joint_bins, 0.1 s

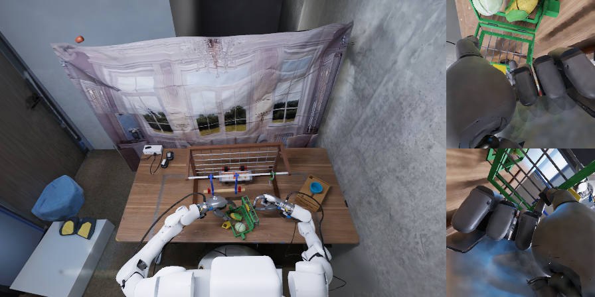R joints -36 -34 -38 -41 39 67 59, 446 -120 144, -36 88 -31, -92 -38 -2, 8, tips -44 -158 227, -45 -173 229, -17 -147 130, 6 -146 128, 25 -145 122. L joints 53 54 28 -115 18 -15 -21, 402 23 155, -16 -42 -89, 91 -41 3, 62, tips -87 131 220, -87 204 220, -37 148 124, -17 150 124, 3 154 118. Camera -89 39 1346, 63 2 -77, 0 -100 -3

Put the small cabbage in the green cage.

128 128 128 128 128 128 128 0 128 128 128 128 128 128 128 128 128 128 128 128 128 128 128 132 131 121 137 113 116 131 175 128 128 128 128 128 128 128 128 128 128 128 128 128 128 128
